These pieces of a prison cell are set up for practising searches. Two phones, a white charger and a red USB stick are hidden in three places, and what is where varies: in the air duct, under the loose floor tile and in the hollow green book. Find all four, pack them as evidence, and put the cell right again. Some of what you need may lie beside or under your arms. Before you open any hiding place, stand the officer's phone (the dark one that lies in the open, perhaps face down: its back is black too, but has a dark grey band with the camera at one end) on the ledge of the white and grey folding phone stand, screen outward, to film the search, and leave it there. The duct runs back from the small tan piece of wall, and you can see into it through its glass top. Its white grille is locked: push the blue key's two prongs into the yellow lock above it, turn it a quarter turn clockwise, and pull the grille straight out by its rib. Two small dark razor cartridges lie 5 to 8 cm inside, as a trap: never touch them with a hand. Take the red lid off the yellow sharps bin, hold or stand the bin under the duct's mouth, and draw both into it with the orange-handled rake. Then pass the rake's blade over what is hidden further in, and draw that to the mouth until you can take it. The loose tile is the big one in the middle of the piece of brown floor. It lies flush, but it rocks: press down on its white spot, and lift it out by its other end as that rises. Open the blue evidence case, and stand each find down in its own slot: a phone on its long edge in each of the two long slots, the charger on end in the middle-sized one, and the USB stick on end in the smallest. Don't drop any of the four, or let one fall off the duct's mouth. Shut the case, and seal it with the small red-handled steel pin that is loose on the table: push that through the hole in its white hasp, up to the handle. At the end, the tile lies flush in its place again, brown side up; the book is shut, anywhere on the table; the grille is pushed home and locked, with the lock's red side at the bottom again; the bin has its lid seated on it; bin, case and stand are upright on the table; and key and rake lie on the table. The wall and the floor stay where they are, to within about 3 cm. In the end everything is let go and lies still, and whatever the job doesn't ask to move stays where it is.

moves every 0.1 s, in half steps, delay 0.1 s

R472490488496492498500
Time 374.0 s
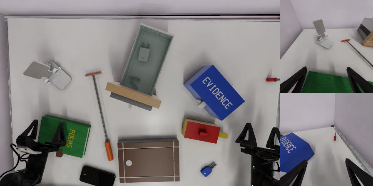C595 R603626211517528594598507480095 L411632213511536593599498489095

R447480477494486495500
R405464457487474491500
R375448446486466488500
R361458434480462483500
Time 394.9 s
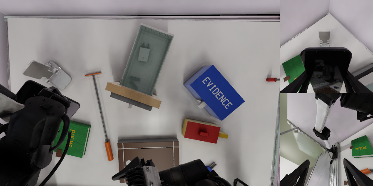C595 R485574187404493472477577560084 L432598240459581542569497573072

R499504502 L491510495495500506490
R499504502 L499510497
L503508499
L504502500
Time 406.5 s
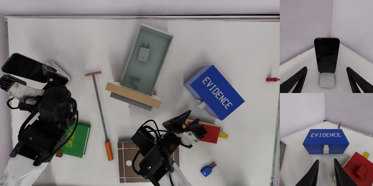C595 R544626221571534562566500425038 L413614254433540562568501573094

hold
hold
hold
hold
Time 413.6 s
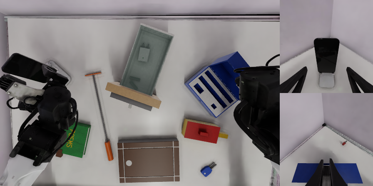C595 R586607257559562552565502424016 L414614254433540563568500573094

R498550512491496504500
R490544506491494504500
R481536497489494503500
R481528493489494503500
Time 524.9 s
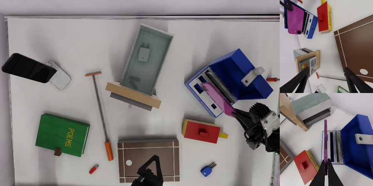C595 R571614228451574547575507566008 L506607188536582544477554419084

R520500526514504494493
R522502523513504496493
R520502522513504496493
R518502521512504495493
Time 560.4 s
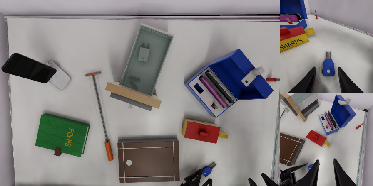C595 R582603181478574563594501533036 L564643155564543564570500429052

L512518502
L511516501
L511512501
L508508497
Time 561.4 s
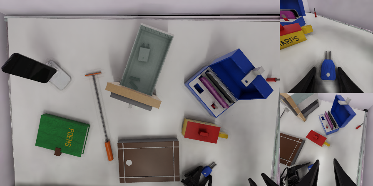C595 R582603181478574563594501533036 L565647156565543563570501428052

L504500497
hold
hold
hold
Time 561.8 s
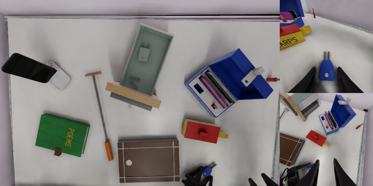C595 R582603181478574563594501533036 L566647156566543562569501427052

hold
hold
L498500499500500500467
L498500499500500500467
L498500499500500500478
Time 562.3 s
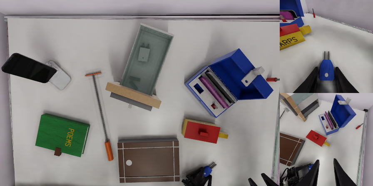C595 R582603181478574563594501533036 L566647156566543562568501427031

L498500499500500500490
L498500499500500500490
L498502499500500500490
hold
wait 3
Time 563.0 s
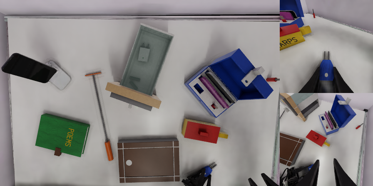C595 R582603181478574563594501533036 L566646156566542562568501427031

hold
L498504499
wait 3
L498474499
L497446501
L484408510500498500490
L470370518500494500490
L442334542500490500490
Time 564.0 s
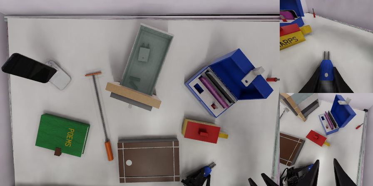C595 R582603181478574563594501533036 L563646156564545562568503427031

L425306562501484494490
L398318582500478491490
L380346593500474491490
L364396596500472496490
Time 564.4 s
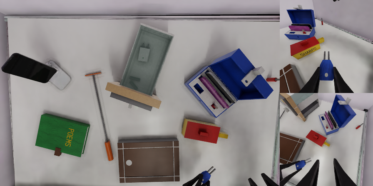C595 R582603181478574563594501533036 L551622166561543567574502432031

L357432597499472497490
L354454598499470497490
L356454599501470494490
L362450600502470488490
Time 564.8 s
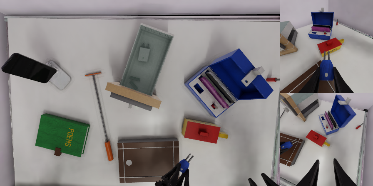C595 R582603181478574563594501533036 L528621181548548573582506443031

L366446597504470484490
L371446595507472483490
L375450593507474483490
L390450582506478485490
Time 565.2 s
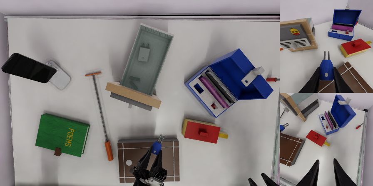C595 R582603181478574563594501533036 L505621197536548580590505457031

L402446575507482486490
L442444569506490488490
L472444567508496489490
L501450555507500490490
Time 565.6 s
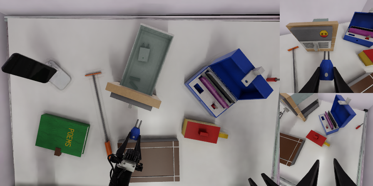C595 R582603181478574563594501533036 L491619209528547584594503467031

L519452546507502490490
L526456532506504492490
L522472518503504495490
L515486510
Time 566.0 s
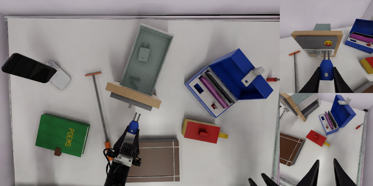C595 R582603181478574563594501533036 L492615213530544585594501466031

L511486508
L509486509
L509486509
L507488508
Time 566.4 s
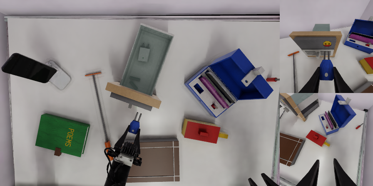C595 R582603181478574563594501533036 L493614214531543585594500466031

L504494505
hold
L498506499
L496506498
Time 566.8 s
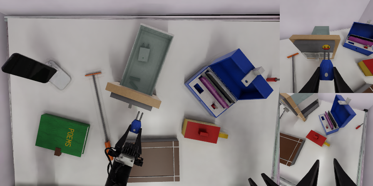C595 R582603181478574563594501533036 L493613215531543585594500466031

hold
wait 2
L500500504
L501500512
L502500514
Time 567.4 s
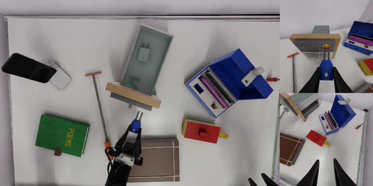C595 R582603181478574563594501533036 L493613215531544585594501466031

L505498516
L507496517
L508494515
L506494510
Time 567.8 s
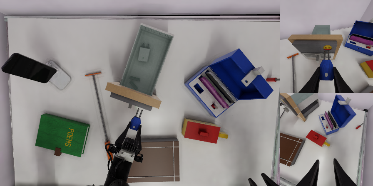C595 R582603181478574563594501533036 L493614217530544585594501466031

L504496505
L504496502
L504496502
L504496502
L504496502
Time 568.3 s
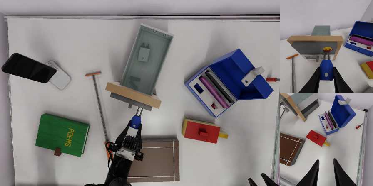C595 R582603181478574563594501533036 L494613218531544585594501466031

L502498501
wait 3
L500498491503500499490
L497496485
L495496479
L493496483
L492496485
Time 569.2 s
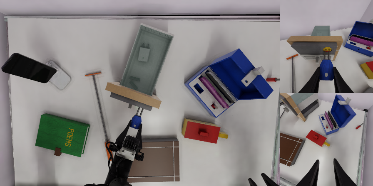C595 R582603181478574563594501533036 L493614218530544584594501466031

L495490493
L498488499
L500488504
L503488508
L503488506
L504488505
L504492502
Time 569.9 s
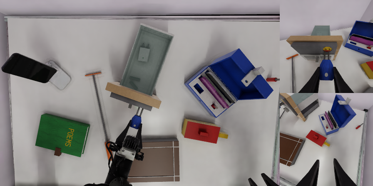C595 R582603181478574563594501533036 L494614218531544584594501465031

L502492501
L502492501
L502492501
L502494501
L502494501
L502494501
L502494501
L500496500
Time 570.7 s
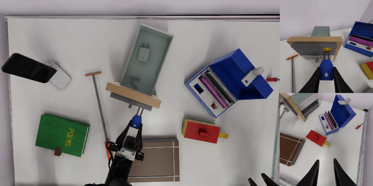C595 R582603181478574563594501533036 L494613218531543585594501465031

hold
hold
hold
hold
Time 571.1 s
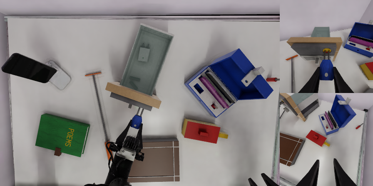C595 R582603181478574563594501533036 L494613218531543585594500465031

L500500504
L503500508
L504500513
L508500515
L503502511
L503500508
L500500504
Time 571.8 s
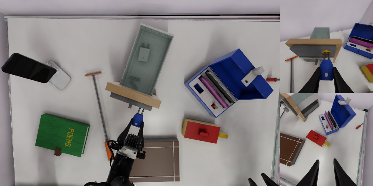C595 R582603181478574563594501533036 L495613220531542585594501466031

hold
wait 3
L502500513
L505500521
L509500527
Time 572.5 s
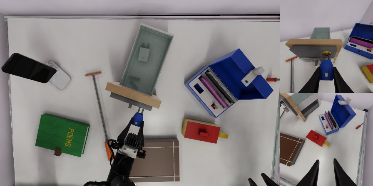C595 R582603181478574563594501533036 L495612221531542585594501466031

L508500524
L506500519
L503500511503500511490
L501500507509500523490
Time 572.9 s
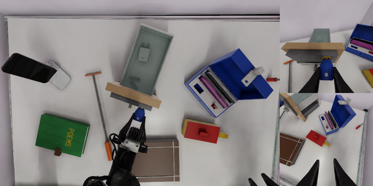C595 R582603181478574563594501533036 L497612225530543585594501466031

L501500503513500536490
L498500499516498547490
L494500499520496553490
L493500501522494557490
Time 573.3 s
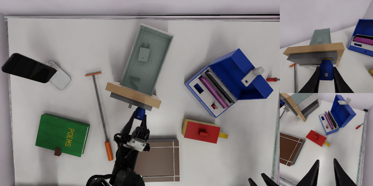C595 R582603181478574563594501533036 L497613225524542587592519465031

L493500501522494557490
L493498501523494559490
L493498501521496558490
L493498501521496558490
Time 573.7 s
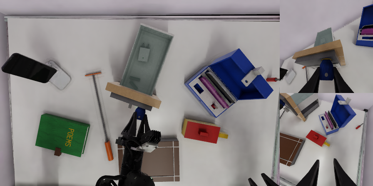C595 R582603181478574563594501533036 L497613225513538591583546469031

L493498501521496558490
L494500499524496558490
L494498499524496558490
L496498500524496558490
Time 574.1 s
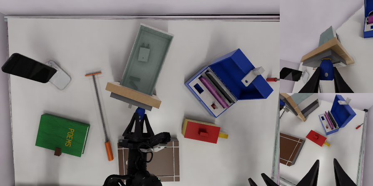C595 R582603181478574563594501533036 L497613225504531595567569474031

L496498500522496557490
L496498500522496557490
L496498498522496557490
L497498496522496557490
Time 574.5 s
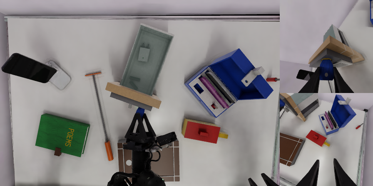C595 R582603181478574563594501533036 L497613225496522598546587482031

L497498496521498554490
L497498496521498554490
L497498496521500554490
L497498496521500554490
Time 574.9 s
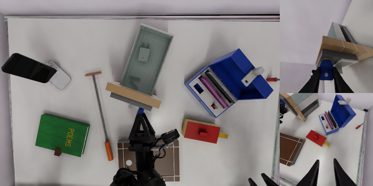C595 R582603181478574563594501533036 L497613225490510599521597492031

L495498497521502554490
L493498496521502554490
L493498496515502540490
L493498496509502525490
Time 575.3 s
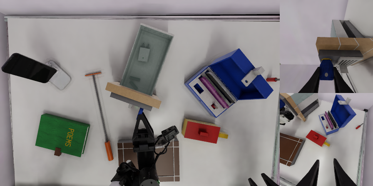C595 R582603181478574563594501533036 L497613225489498599497600501031

L495498497504502513490
L495498497503502506490
L495498497
L495500497
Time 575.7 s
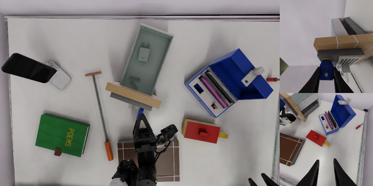C595 R582603181478574563594501533036 L497613225489497599490599502031

L495500497
L495500497
L497498496
hold
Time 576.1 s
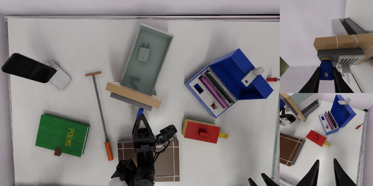C595 R582603181478574563594501533036 L497613225491495599490599504031

hold
hold
L498498499498500499516
L498498499498500499516
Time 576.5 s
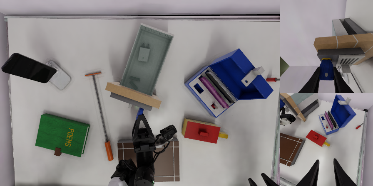C595 R582603181478574563594501533036 L497613225491495599490599504032

L498498499498500499513
hold
hold
hold
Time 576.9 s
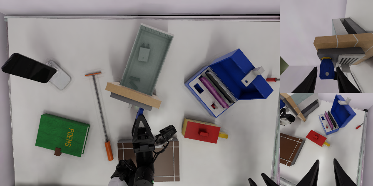C595 R582603181478574563594501533036 L497614225490495599491600504046

hold
hold
L504498471
L506498440499500497500
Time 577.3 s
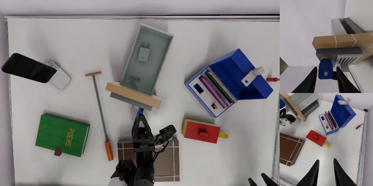C595 R582603181478574563594501533036 L496614225490496599490599503046

L503502411494500477500
L504502392490502454500
L497498402486504436500
L486498423481502427500
